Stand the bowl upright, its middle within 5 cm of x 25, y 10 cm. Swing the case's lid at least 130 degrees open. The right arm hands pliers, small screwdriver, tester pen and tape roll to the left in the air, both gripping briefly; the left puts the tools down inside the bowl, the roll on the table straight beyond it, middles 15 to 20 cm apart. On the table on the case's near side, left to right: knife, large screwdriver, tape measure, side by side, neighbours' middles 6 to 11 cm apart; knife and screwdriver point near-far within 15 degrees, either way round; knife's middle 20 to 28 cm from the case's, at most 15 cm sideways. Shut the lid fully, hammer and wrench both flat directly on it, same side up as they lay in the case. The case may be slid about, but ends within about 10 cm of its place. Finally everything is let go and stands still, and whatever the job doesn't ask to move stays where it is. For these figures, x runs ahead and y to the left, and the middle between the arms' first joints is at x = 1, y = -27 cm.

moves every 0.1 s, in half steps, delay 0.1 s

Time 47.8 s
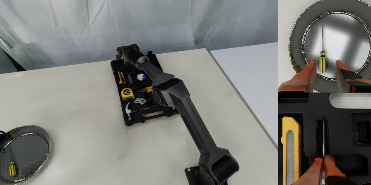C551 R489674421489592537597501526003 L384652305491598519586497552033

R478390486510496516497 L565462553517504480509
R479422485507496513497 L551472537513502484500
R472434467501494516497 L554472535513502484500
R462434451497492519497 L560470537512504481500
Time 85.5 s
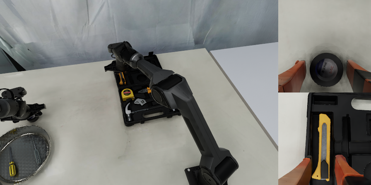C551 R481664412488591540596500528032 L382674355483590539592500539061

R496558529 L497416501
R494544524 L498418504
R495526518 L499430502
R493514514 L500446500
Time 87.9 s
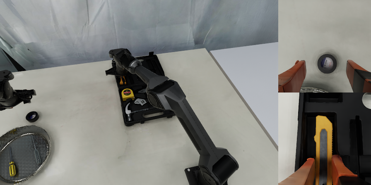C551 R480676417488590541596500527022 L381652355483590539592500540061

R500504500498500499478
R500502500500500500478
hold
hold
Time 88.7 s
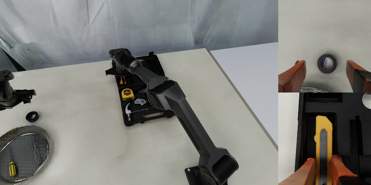C551 R480676417488590541596500527022 L381652355483590539592500540061

R500498500
R500496500
R499488502502500501490
R498480504
R497466505505500503490
R496452507506500505490
R495434509510500507490
R495416509512500508490
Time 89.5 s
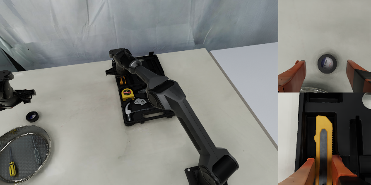C551 R480676417488590541596500527022 L381652355483590539592500540061

R486398493513502509490
R476382476512502511490
R463386454511502510490
R452406437506500510490
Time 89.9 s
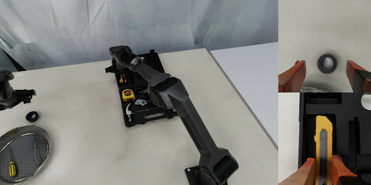C551 R480668416487589543597502526022 L381652355483590539592500540061

R447446419
R461476435496500503490
R469480434
R471474429496502503490
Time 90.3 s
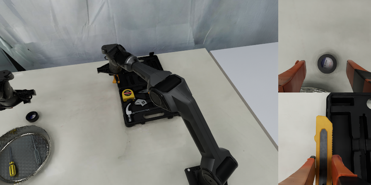C551 R473660405484589544596504527022 L381652355483590539592500540061

R472470418
R472468436499500502490
R472470432499500502490
R477472423499500502490
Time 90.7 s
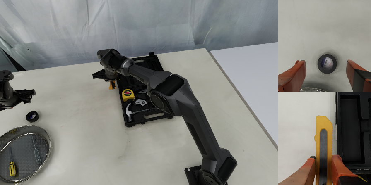C551 R470659394485590541596504526022 L381652355483590539592500540061

R485476411496502503490
R487476433
R486476430499500502490
R490478423499500502490
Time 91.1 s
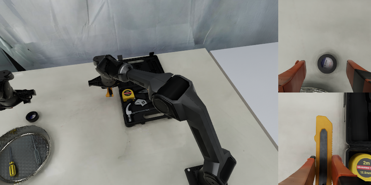C551 R469658382486591539596504526022 L381652355483590539592500540061

R496478412497502501490
R494478432
R497480431
R505482424499500502490
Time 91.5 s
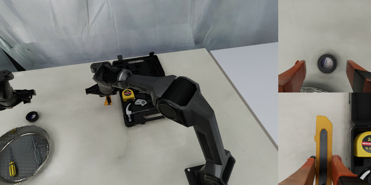C551 R469657370486592537597504526022 L381652355483590539592500540061

R511484413498500499490
R505484433
R510484433
R517486428499500502490
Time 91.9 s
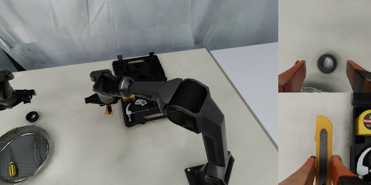C551 R471656358487592536596503526022 L381652355483590539592500540061

R526488419
R517488437500500500490
R520490436
R526492432500500500490
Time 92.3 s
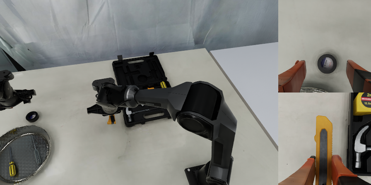C551 R475656347488593535596503527022 L381652355483590539592500540061

R538494423
R527492439500500500490
R531494444
R537498440500500500490
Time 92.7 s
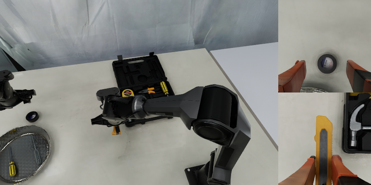C551 R481657336489593534596502527022 L381652355483590539592500540061

R548500433
R536498447
R539500450500500500490
R546502450
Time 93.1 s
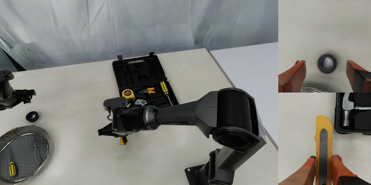C551 R488658327489594534596501527022 L381652355483590539592500540061

R559506443501500498490
R545504456
R548506459
R554508460501498498490
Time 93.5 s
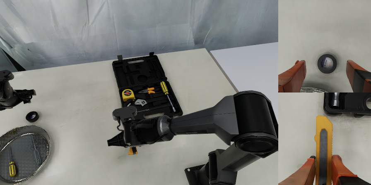C551 R497660319490594533596500528022 L381652355483590539592500540061

R566512455
R549508467
R541518472
R537530476
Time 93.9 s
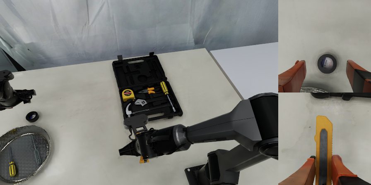C551 R506662313491594533596499529022 L381652355483590539592500540061

R529524483
R514530491
R501532498
R497534501
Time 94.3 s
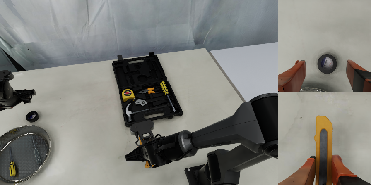C551 R511667311490594533596500528022 L381652355483590539592500540061

R498532499
R500528500
R502524501
R502520501
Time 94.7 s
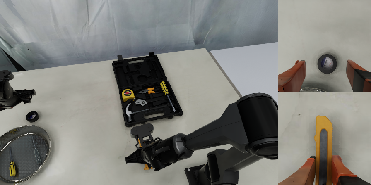C551 R510673310489594533596501529022 L381652355483590539592500540061

R502518501
R502512501
R502512501
R502514501
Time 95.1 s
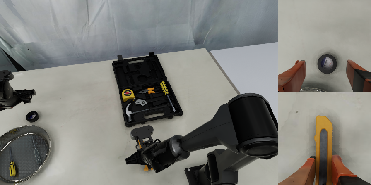C551 R510676310489594533596502528022 L381652355483590539592500540061

R502512501
R504508502
R504502502
hold
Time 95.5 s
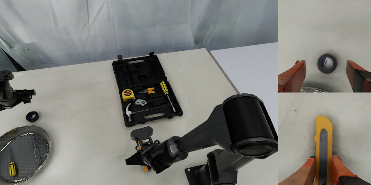C551 R510678310489594533596502529022 L381652355483590539592500540061

hold
hold
R503500504
R503500504502500496516
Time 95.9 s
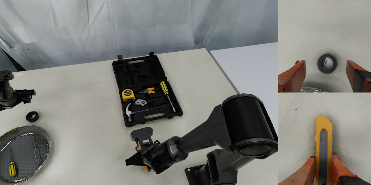C551 R510678310489594533596502529022 L381652355483590539592500540061

R503498504502500496516
R501498503501500498514
hold
R496498500
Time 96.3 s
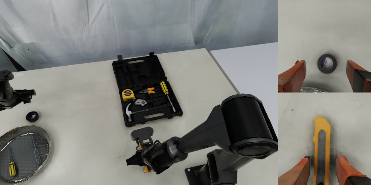C551 R511678311490594534596500529037 L381652355483590539592500540061

R496498500
R496498500
hold
hold
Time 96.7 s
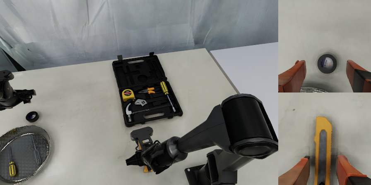C551 R510678310490594534596500529037 L381652355483590539592500540061

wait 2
R500486500
R500474500
R497446510501502498500
R493426519
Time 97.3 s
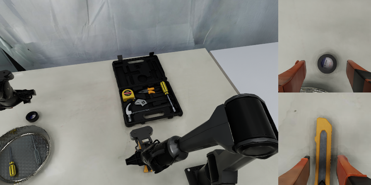C551 R510675311491594534596499529037 L381652355483590539592500540061

R489432544498504495500
R488446563496508491500
R488460572497508489500
R491468579494506490500
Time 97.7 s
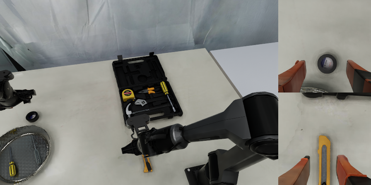C551 R507665317494594533597497526037 L381652355483590539592500540061

R498476582494506490500
R501478586492506489500
R501484564495504493500
R505486565494502495500
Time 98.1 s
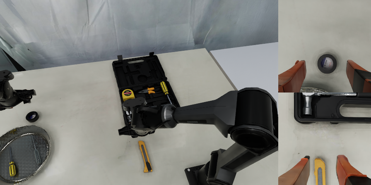C551 R506661330501596530597492523037 L381652355483590539592500540061

R510488573493504496500
R512486585491504495500
R511490566493502496500
R516492565495502497500
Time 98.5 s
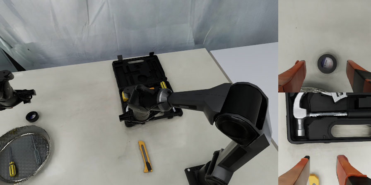C551 R507659342504597525597491521037 L381652355483590539592500540061

R522492570494502499500
R527490583492502498500
R523492566494502499500
R526494563495500502500
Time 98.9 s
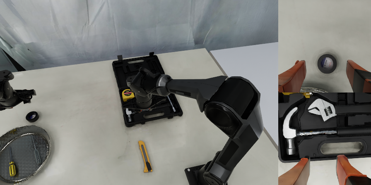C551 R510657353505598521597490520037 L381652355483590539592500540061

R533498567495500502500
R538496578494500504500
R531496563
R536498561
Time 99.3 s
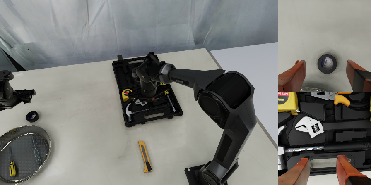C551 R515657364505598517598492520037 L381652355483590539592500540061

R541500564498500504500
R550500573497500505500
R540498559
R543498556497500505500
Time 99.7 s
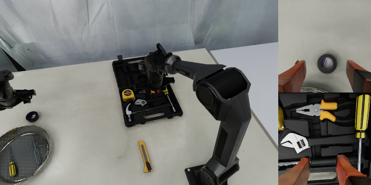C551 R521657374503599515598494521037 L381652355483590539592500540061

R546500555
R549500557499500506500
R548500552
R532500534
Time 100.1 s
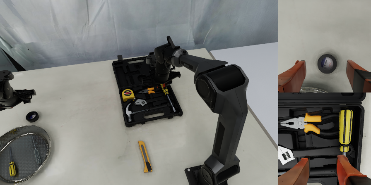C551 R528658382501599513598497521037 L381652355483590539592500540061

R527498527
R523498525501500503500
R525498526
R524498524
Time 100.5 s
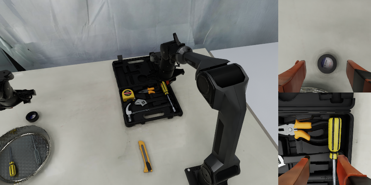C551 R532658386499599512598498522037 L381652355483590539592500540061

R521498520503500504500
R518498518
R517496520
R517496520
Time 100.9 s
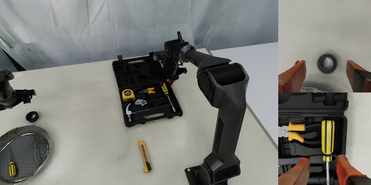C551 R535659388498599511597499523037 L381652355483590539592500540061

R514496516
R511498513
R507498508
R505498507
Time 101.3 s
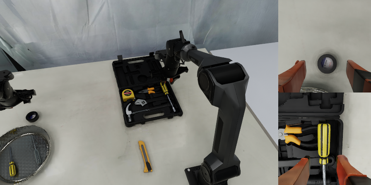C551 R536659389498599511597499523037 L381652355483590539592500540061

R505496507
R505496507
R504496506
R502498505
R500498504
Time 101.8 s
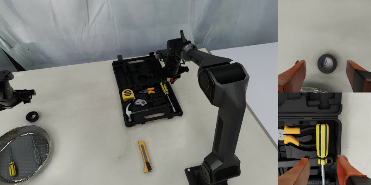C551 R537659390498599511598499522037 L381652355483590539592500540061

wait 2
R497510505
R495522509
R495538511501498503500
R494548508
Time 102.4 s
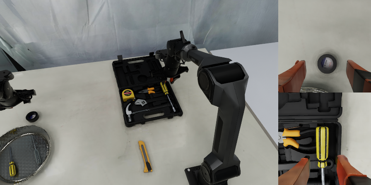C551 R537660391497599513598500522037 L381652355483590539592500540061

R495548504
R498540499
R500534496
R500532496
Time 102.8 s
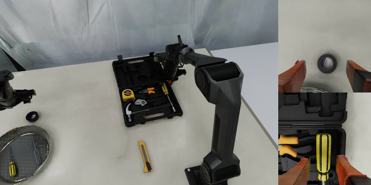C551 R536666393496599514597501523037 L381652355483590539592500540061

R501530494
R501526494
R502524492
R502526492
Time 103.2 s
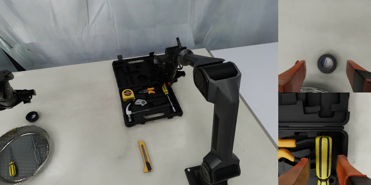C551 R536669393496599514597501523037 L381652355483590539592500540061

R500522491
R500520491
R501518489
R501516489
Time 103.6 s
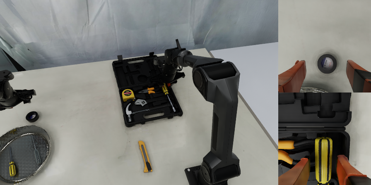C551 R536671394496599514597501523037 L381652355483590539592500540061

R501514489
R503512490
R502510492
R502508492
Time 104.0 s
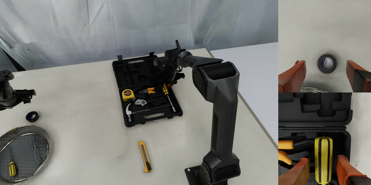C551 R536672393496599513597501523037 L381652355483590539592500540061

R500504496
hold
hold
R500500500500500500462
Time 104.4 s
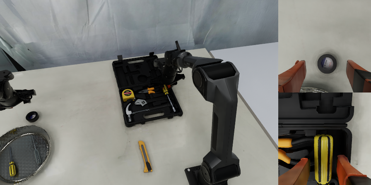C551 R536673392496599512597501523037 L381652355483590539592500540061

R500500500500500500462
R500500500500500500477
R500500500500500500477
R500500500500500500477
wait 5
R500498500
R498494499
R499486502503500499490
R498480504504500500490
R496466507508500502490
R495452509511500501490
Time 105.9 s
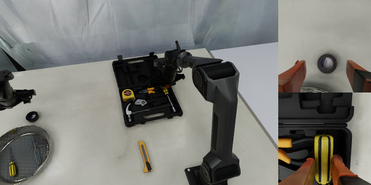C551 R536672393496599513597501523023 L381652355483590539592500540061

R495438511513500502490
R495430511514502503490
R488426494510500503490
R478424477506500501490
